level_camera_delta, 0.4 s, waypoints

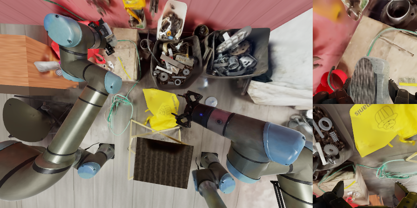R 78 424 -42, -58 79 19, -32 -1 -95, 88. L -297 536 317, -6 90 43, 40 42 -82, 65. Camera 767, -3 100 -9, 100 3 0

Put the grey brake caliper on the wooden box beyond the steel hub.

R500500500500500500499 L471555534501484497460
